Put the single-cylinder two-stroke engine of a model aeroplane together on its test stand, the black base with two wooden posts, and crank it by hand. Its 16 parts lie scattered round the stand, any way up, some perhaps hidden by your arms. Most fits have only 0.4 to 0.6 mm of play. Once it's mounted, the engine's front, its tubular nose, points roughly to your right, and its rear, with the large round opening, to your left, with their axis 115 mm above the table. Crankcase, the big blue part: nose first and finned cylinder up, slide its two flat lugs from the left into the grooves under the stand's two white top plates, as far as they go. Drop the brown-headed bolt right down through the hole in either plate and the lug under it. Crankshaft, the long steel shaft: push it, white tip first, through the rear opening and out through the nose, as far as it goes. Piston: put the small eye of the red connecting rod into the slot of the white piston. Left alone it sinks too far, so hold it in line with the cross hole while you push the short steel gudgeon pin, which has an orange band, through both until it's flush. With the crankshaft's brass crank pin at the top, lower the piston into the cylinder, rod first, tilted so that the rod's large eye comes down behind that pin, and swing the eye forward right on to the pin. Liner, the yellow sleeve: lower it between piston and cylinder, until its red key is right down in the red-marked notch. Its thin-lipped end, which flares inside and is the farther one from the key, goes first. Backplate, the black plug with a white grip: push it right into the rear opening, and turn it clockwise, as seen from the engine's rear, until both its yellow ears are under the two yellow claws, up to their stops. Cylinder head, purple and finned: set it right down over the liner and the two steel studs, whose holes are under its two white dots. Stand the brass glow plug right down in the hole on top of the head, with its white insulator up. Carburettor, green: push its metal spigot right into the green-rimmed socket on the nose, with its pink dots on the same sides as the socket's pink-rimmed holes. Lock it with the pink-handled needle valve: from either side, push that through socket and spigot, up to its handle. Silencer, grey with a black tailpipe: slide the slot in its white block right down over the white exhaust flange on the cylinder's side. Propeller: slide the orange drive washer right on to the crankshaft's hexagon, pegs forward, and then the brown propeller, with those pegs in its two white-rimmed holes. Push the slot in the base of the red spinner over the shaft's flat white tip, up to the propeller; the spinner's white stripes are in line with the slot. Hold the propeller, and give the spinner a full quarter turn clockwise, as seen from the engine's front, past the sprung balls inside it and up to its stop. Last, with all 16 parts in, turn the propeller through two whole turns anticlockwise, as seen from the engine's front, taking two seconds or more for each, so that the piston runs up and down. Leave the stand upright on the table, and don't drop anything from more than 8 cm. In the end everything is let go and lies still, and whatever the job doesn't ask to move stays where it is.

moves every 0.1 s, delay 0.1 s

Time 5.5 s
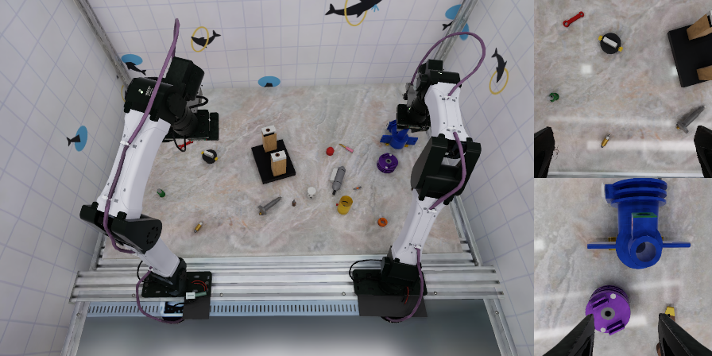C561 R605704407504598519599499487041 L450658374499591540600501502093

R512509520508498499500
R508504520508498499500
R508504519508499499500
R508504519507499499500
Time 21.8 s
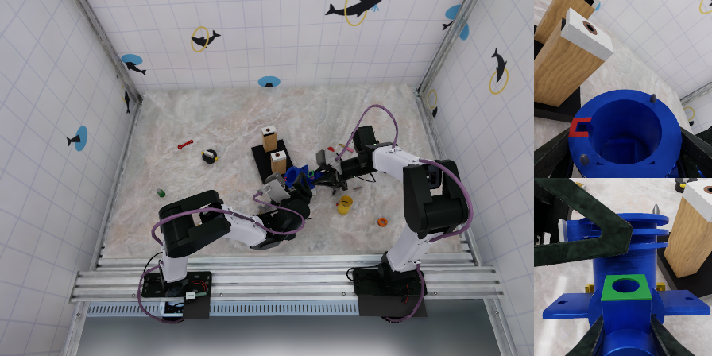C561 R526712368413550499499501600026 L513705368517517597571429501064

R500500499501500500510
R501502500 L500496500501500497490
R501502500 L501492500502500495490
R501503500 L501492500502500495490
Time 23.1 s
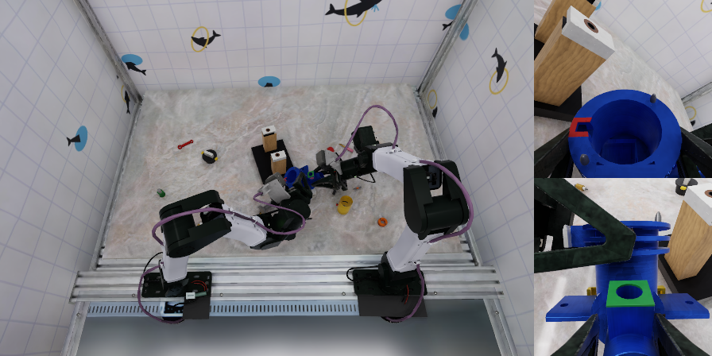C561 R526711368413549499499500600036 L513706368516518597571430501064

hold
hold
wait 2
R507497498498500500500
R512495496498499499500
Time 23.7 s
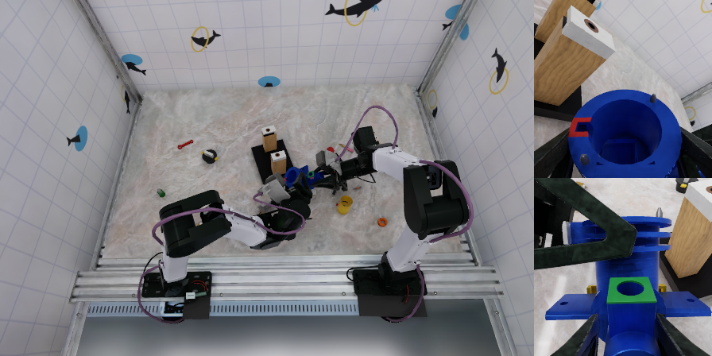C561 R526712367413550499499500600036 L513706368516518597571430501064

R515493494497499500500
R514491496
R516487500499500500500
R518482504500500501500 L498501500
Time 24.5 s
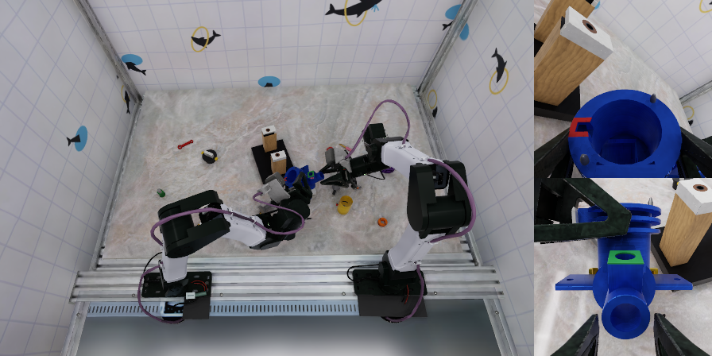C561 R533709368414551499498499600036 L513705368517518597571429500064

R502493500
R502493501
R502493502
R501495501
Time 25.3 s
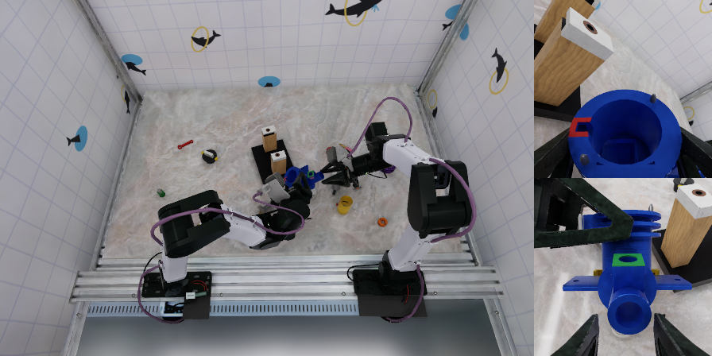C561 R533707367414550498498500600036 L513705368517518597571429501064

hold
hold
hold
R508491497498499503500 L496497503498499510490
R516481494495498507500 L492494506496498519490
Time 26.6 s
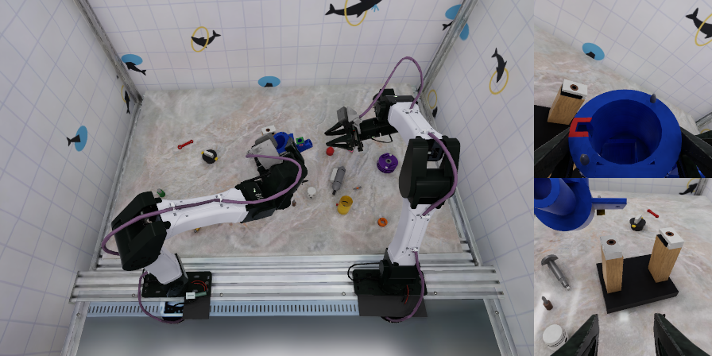C561 R536691395407537502499493600036 L502672378503521598585449509064

R485504518493499503500 L461494537498491530490
R490507506492499501500 L467501536499491526490
R492510498492499500500 L477525530497494523490
R493510498493499500500 L484549526495495522490
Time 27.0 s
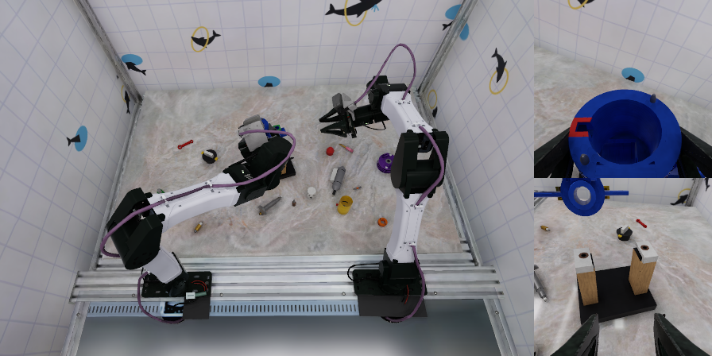C561 R533689402406534501498492600036 L487671389485522596594473520064

R493511499493499500500 L487566519493497521490
R493512499494499500500 L486572513491497520490
R494510499495499500500 L497550510494498514490
R496506499497499500500 L509527511498499508490
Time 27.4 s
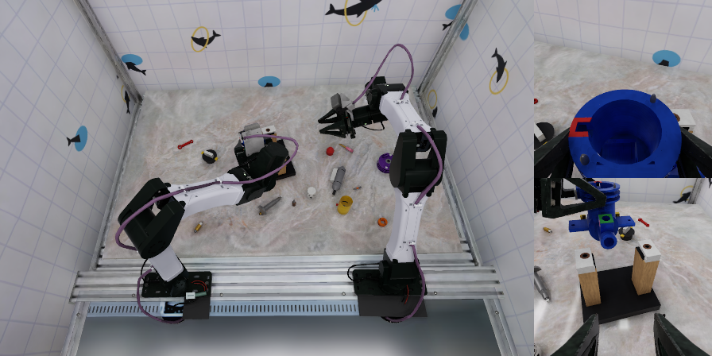C561 R532690402406534499498496600036 L481689393476527593596495526064

R498502499 L520509512501500503490
L525500513
L523494512503500500490
L516495509
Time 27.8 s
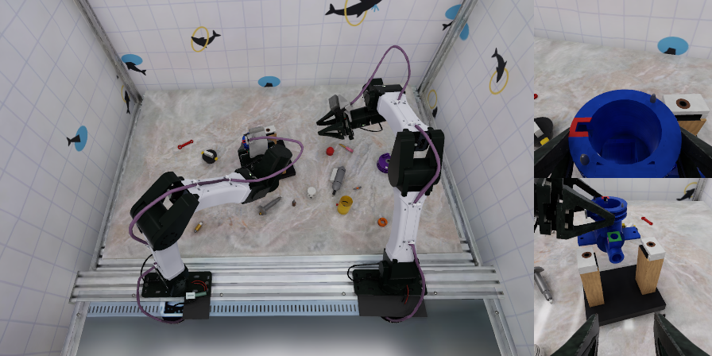C561 R532691402406534498497498600036 L483694396475527593596499527064

L511500504
L510503503
L510503503
L511503503
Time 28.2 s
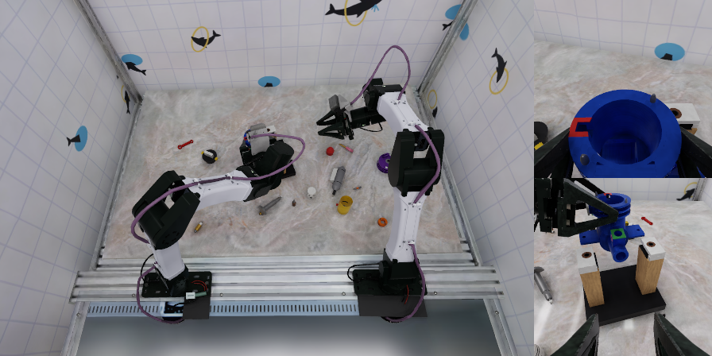C561 R532691402406534498497498600036 L484692396474526593596498527064

L510502503
L506499502
L502497502
L500497501
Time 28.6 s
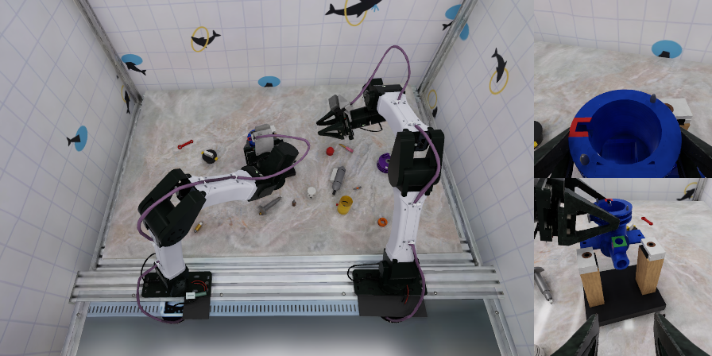C561 R532691402406534498497498600036 L486694397474526593596500527064

L500498501
hold
hold
hold
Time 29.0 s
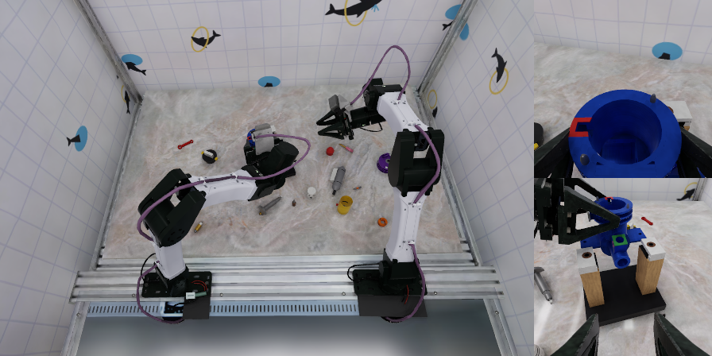C561 R532691402406534498497498600036 L486693397474526593596500527064

L502500501
L504500501
L506498502
L507498502
L505500500
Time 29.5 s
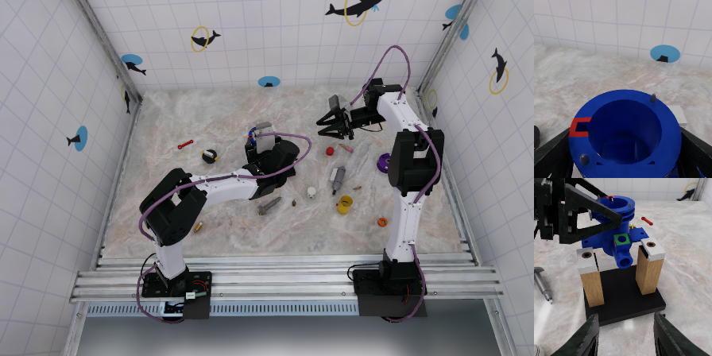C561 R532691402406534498497498600036 L488692398474525593596499527064

L502503498
L500506497498500502490
L500506497498500502490
L500506497498500502490
L500506498498500502490
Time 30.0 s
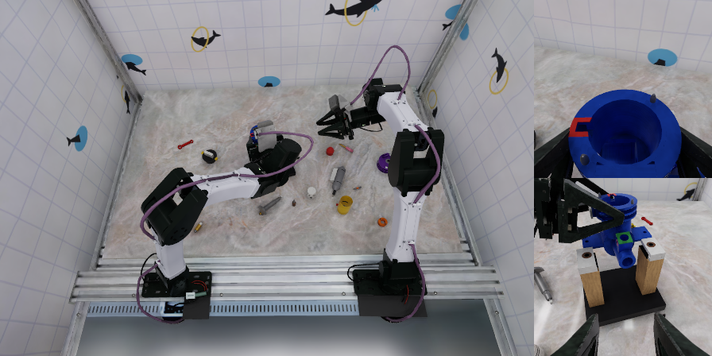C561 R532691402406534498497498600036 L489691399474524594596498527064

L499505498498500502490
L499505498
L499503499
L499502499
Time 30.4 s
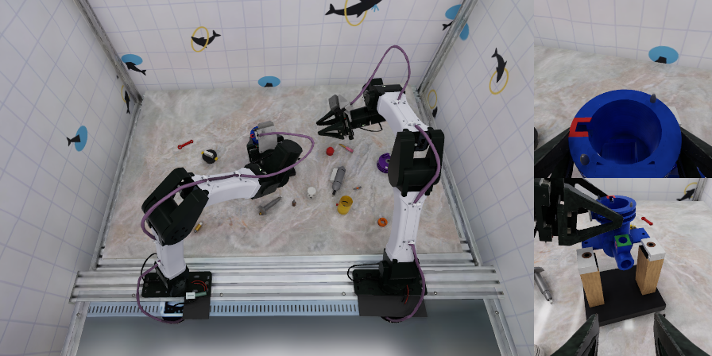C561 R532691402406534498497498600036 L489692398474525593596500527064

hold
hold
hold
hold
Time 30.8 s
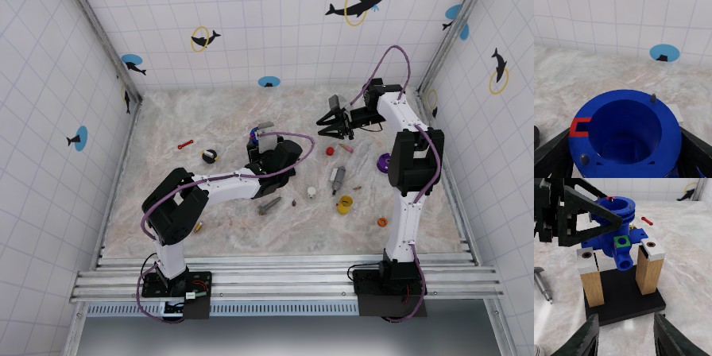C561 R532691402406534498497498600036 L489692398474525593596500527064

L501500500
L501501500
L502501500
L503500501
L503500501
L504499501
L504498501
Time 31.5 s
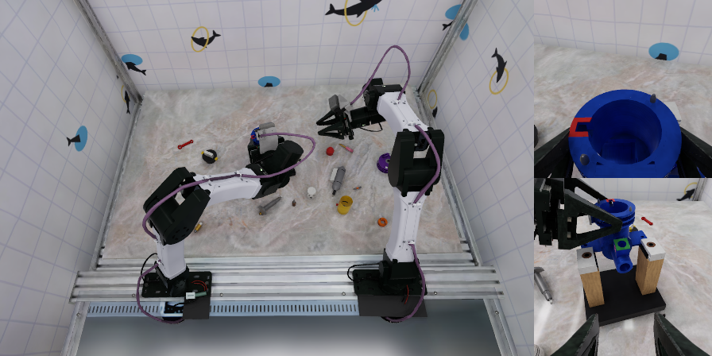C561 R532691402406534498497498600036 L489693398474525593596501527064

L506498502
L508498503
L510498503
L512498503
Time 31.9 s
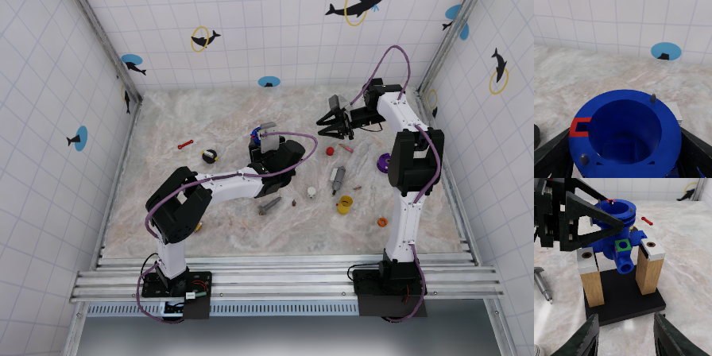C561 R532691402406534498497498600036 L489693398472525593596503529064

L514497503500502497490
L516497504500502496490
L518497504501503494490
L520497504502503493490
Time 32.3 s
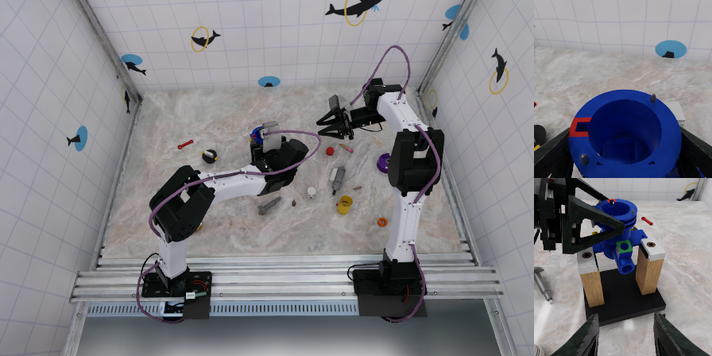C561 R532691402406534498497498600036 L490693399469525592595508530064

L522497505502504491490
L500500500500500500490
L500500500500500500490
hold
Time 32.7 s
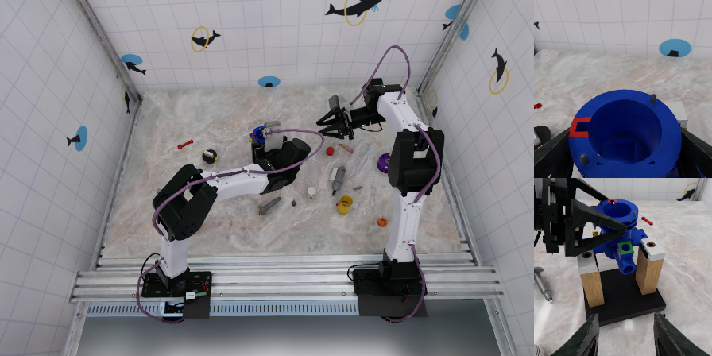C561 R532691402406534498497498600036 L490693399466525591594511532064

hold
L500498500501502497490
L499496499502503494490
L497496498503504492490
L496495497503505490490
L493492496503505490490
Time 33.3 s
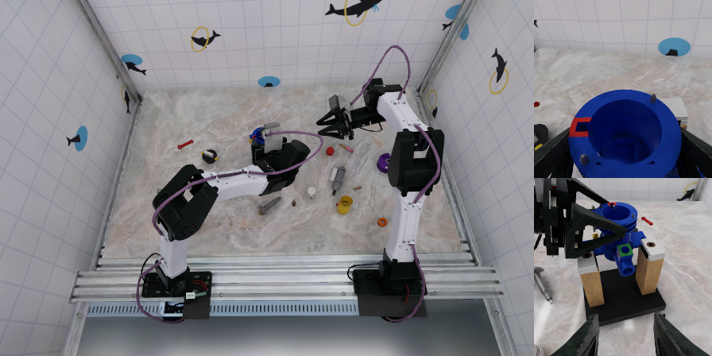C561 R532691402406534498497498600036 L490696399468525591595510531064

L492485496504504489490
L493481497504504490490
L496482498504503491490
L496485499503502493490
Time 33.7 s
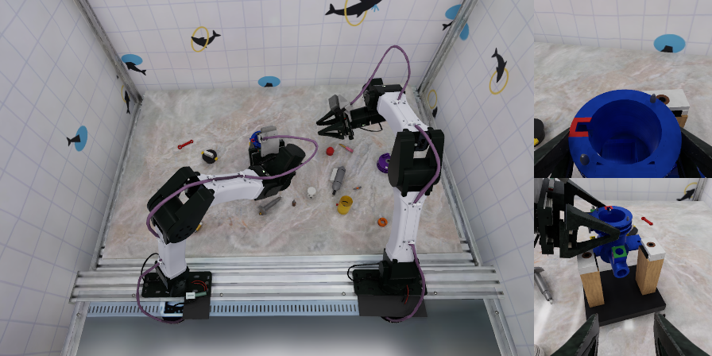C561 R532691402406534498497498600036 L489696397472526592596505528064

L496488500503502495490
L496489500502502495490
L496489500502502495490
L496488500502501496490
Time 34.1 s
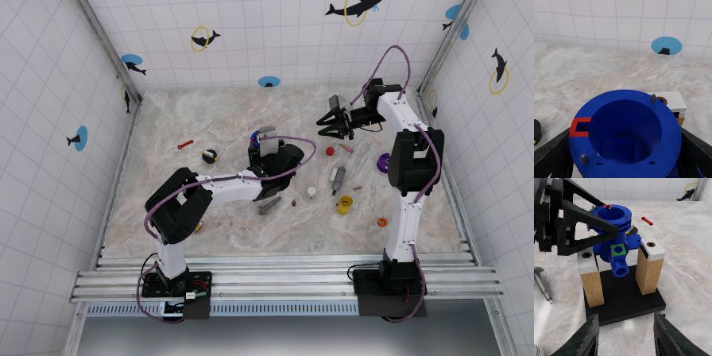C561 R532691402406534498497498600036 L489695397473526593596503527064

L497490501502500497490
L497496502
L499502501
L499504500
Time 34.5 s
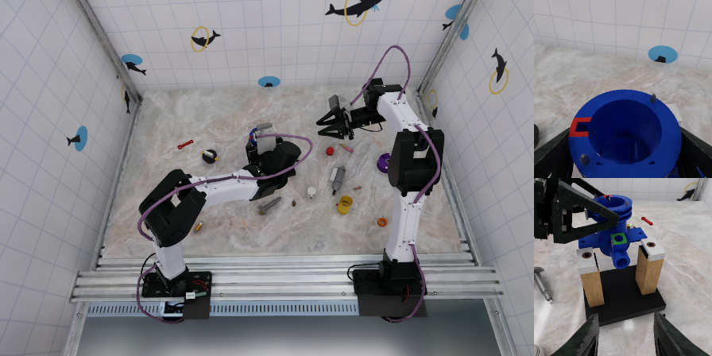C561 R532691402406534498497498600036 L488692397475525593596498527064

L500503500
L500503500
L500502500
L500502500
L500502500
L500502500
L500502500
L500502500
L500502500
L500502500
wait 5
L501502502
L503502503
L503502503
L503502503
L503502503
L503502503
L503501503
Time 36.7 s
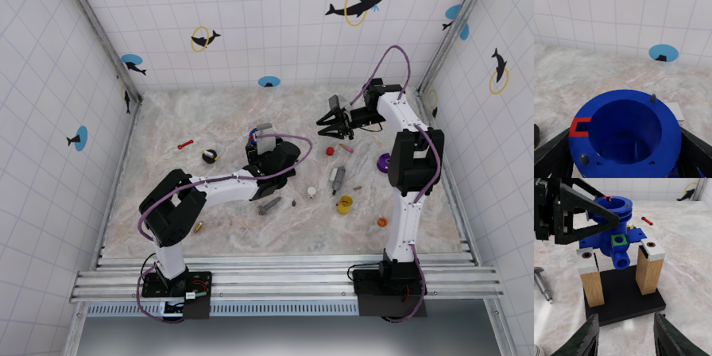C561 R532691402406534498497498600036 L488692397475525593596499527064

L502499503
L502497502
L501497501
hold
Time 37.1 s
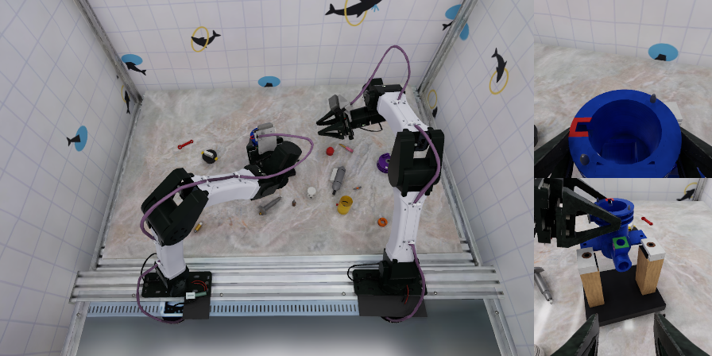C561 R532691402406534498497498600036 L489693398475525593596499527064

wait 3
L500501500
L501501501499499501490
L502501501
L503501501
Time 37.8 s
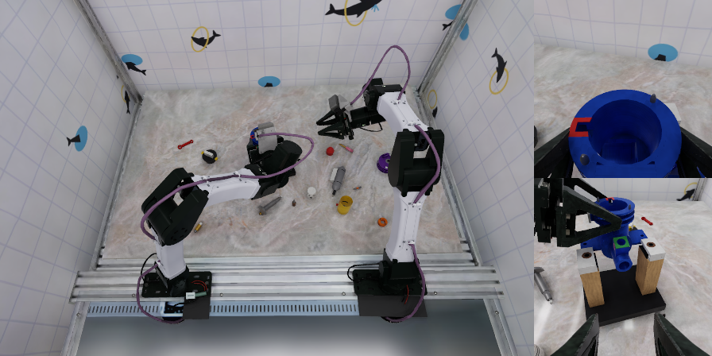C561 R531691402406534498497498600036 L489692398474525593596500527064

L502501500
L503501500
L502500499
hold
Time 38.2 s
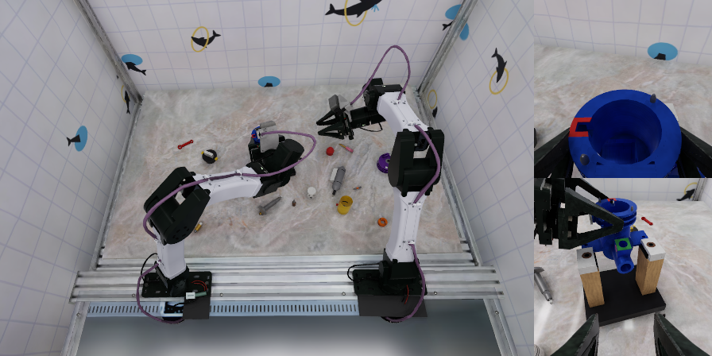C561 R531691402406534498497498600036 L490692399474526593596501527064

hold
hold
hold
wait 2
L503501500
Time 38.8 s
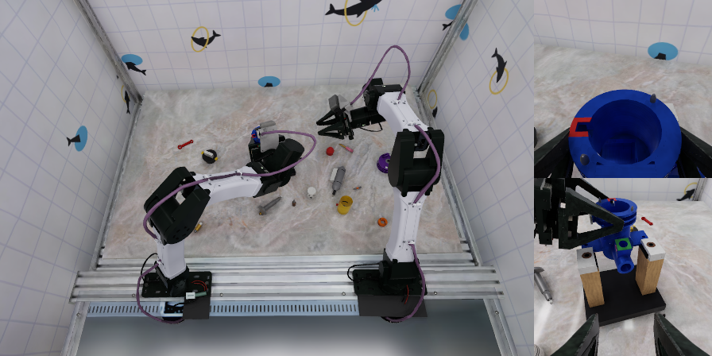C561 R531691402406534498497498600036 L490692399474526593596501527064

L505501501
L507501501
L508500502
L510501503
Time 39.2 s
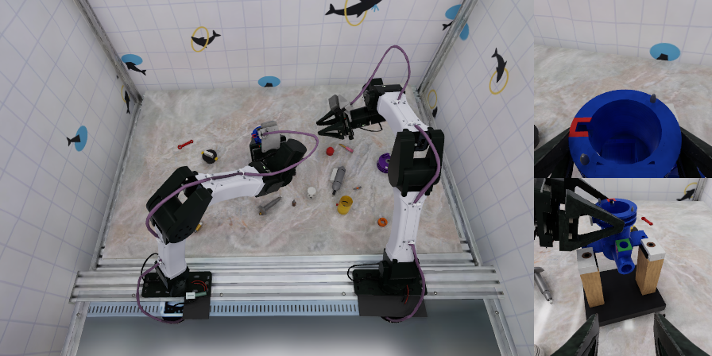C561 R531691402406534498497498600036 L490692399472525592596502529064

L511501503
L513501504501502496490
L514501504501502495490
L500500500500500500490
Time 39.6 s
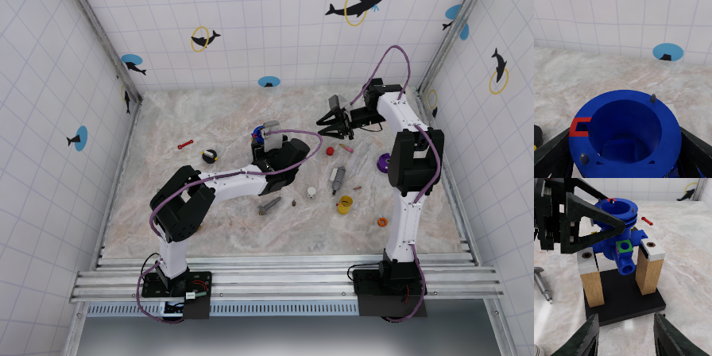C561 R531691402406534498497498600036 L491692399469525592595505530064

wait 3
L504500500
L507500501501502498490
L509500501501502497490
L510500502501502496490
L512500503501503496490
L514500504502503495490
L517500505502504495490
L519500505502504494490
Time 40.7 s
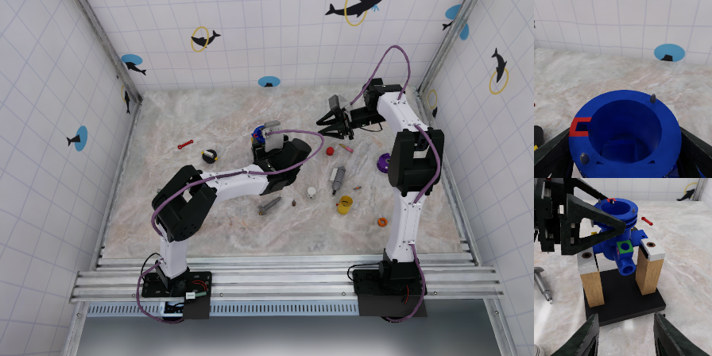C561 R531691402406534498497498600036 L491692399468524592595506531064

L520500505502505493490
L522500506502506492490
L500500500500500500490
hold
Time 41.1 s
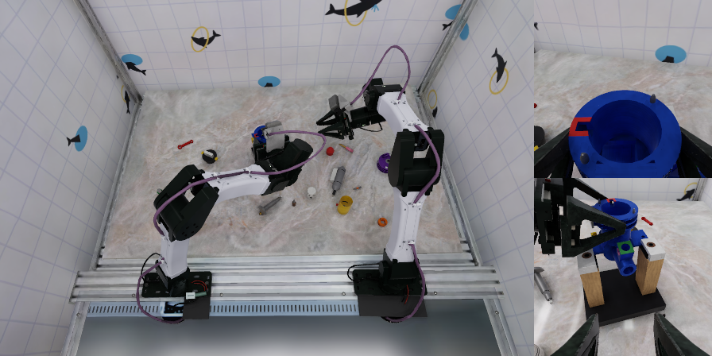C561 R531691402406534498497498600036 L491692399467523592594507532064

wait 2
L503500501
L505500501501501498490
L506500502501502498490
L507500502501502497490
L509500503501503497490
L510500503501503496490
L512500503502503496490
L513500504502504495490
L515500504502504495490
L516500505502505494490
L518500505502505493490
L519500506502506493490
L520500506502506492490
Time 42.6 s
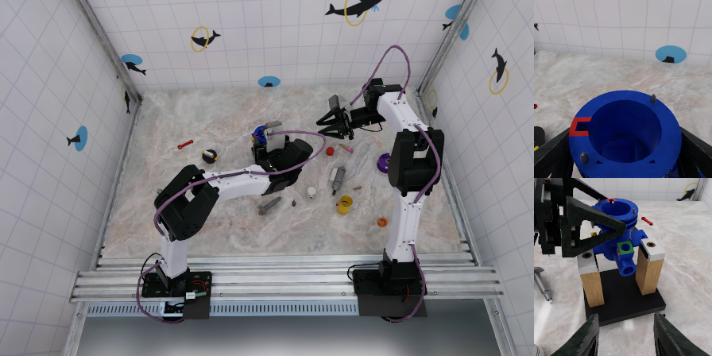C561 R531691402406534498497498600036 L491692399467523592594507532064

L521501506502506492490
L522501506502506492490
L523500507502506492490
L524500507502507492490
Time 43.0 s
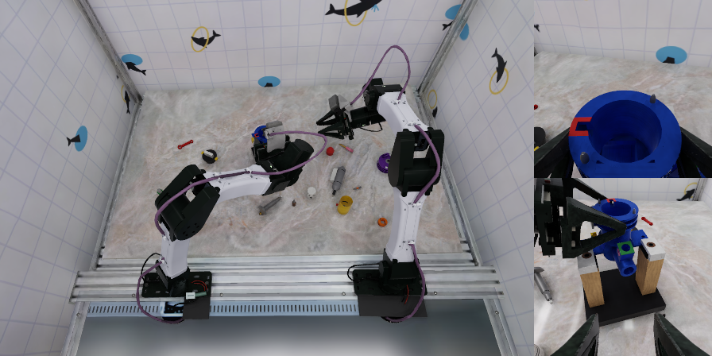C561 R531691402406534498497498600036 L492692399466522592594508533064

L524500507502507491490
L500500500500500500490
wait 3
L502501500501501500490
L503501499
L503501498502501500490
L503500498504501500490
L504500498503501500490
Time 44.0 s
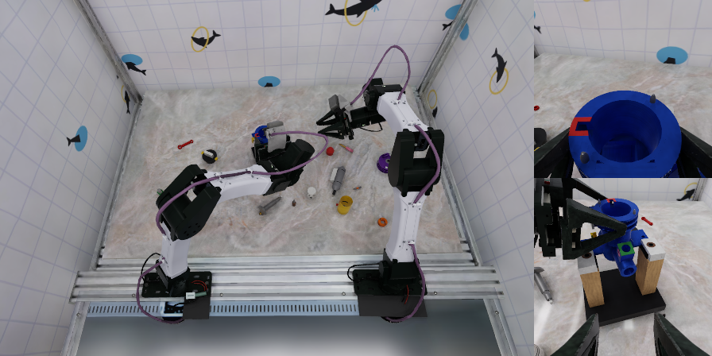C561 R531691402406534498497498600036 L492692399466521592594509533064

L504500498501501500490
L504500499499501499490
L504500499
L504500499498501499490
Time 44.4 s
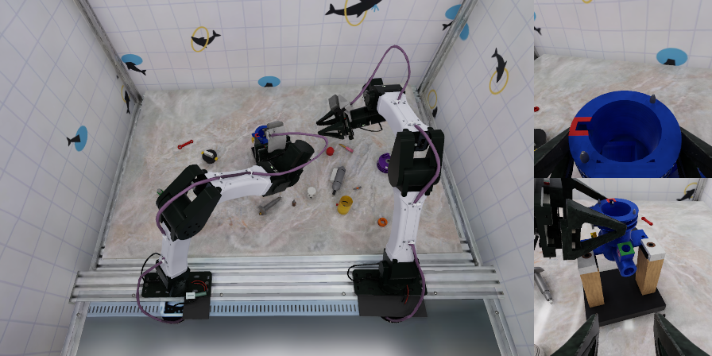C561 R531691402406534498497498600036 L492692399466520592594509533064

L504499499497501499490
L505499500496501499490
L505500500495501499490
L505500501497501499490
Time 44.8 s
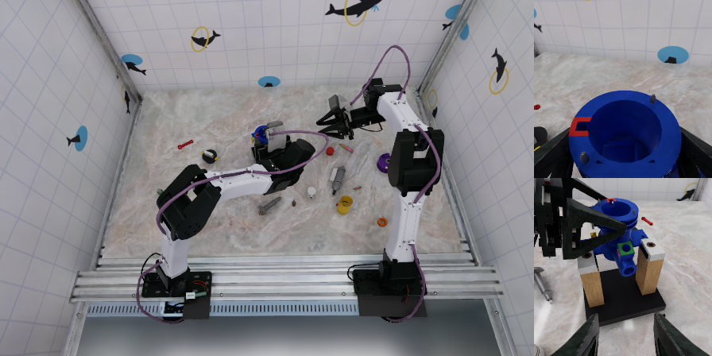C561 R531691402406534498497498600036 L492692399465522591594509534064

L505500501500502499490
L504501501
L505501501502502500490
L505501501502502500490
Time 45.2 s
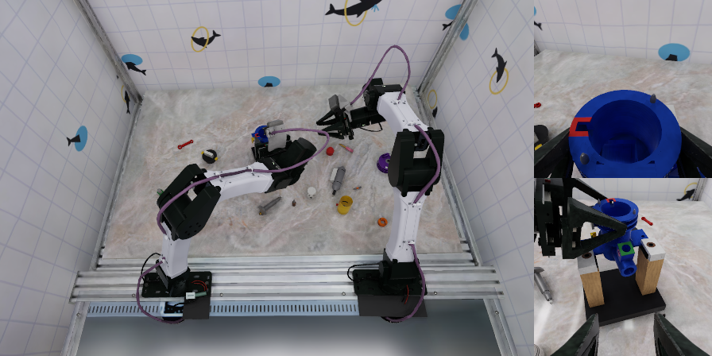C561 R531691402406534498497498600036 L492692399465524591594510534064

L504501501503502499490
L503501500503501499490
L503501500503501499490
L500500500500500500490
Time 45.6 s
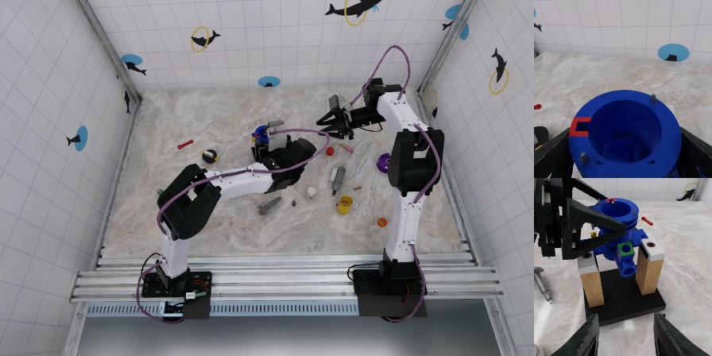C561 R531691402406534498497498600036 L492692399465523591594510534064

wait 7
L502500501500501499490
L504499501501502498490
L506499502501502497490
L507500502502503496490
L509499503502503495490
L510500503502504494490
L511500504503504493490
L513500504503505493490
L514500505503506492490
L500500500500500500490
hold
hold
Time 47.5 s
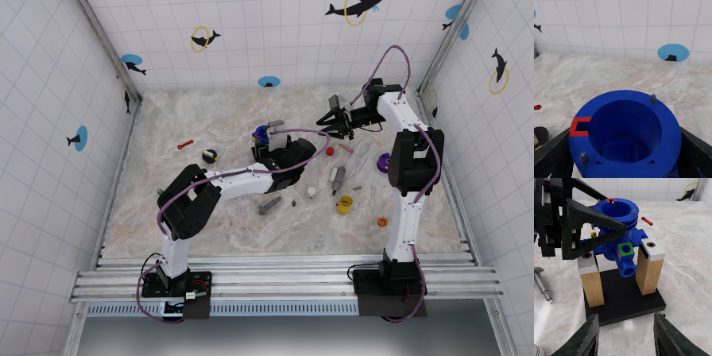C561 R531691402406534498497498600036 L492692399465523591594510534064

hold
L501500499501501500490
L501500498502501501490
L501500497503501501490
L501500497504500501490
L500500497
L499500497501500500490
L499500497500500499490
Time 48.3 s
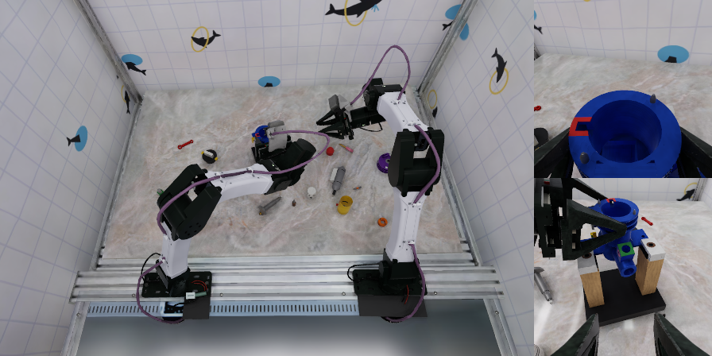C561 R531691402406534498497498600036 L492692399465522591594510534064

L498500498498500499490
L498500498
L498499498496501499490
L499499499495501500490
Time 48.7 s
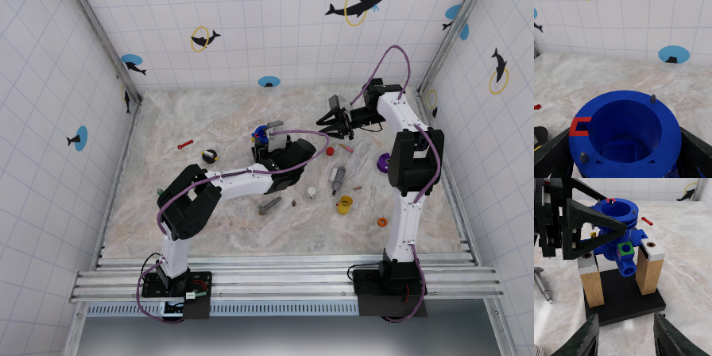C561 R531691402406534498497498600036 L492692399464522591593509534064

L499499499494501500490
L500499499496502500490
L500500499498501501490
L500500499500501502490
